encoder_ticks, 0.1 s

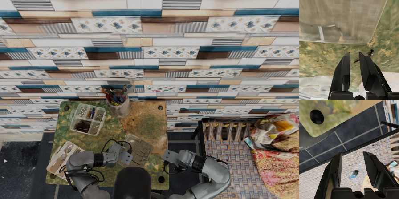R joints -99 -79 84 -35 88 75 9, 182 -177 96, -2 0 -100, 90 -44 -2, 35. L joints -87 60 -97 -30 3 61 -65, 237 159 39, 7 21 -98, -93 37 2, 15. Camera 29 -46 1142, 44 3 -90, 4 -100 -1
921,1147,3009,1653,3054,2899,2146,35,1054,2728,940,1706,2079,2746,1312,15

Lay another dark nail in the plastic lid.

921,1147,3009,1653,3054,2899,2146,35,1082,2856,960,1688,2062,2617,1348,15
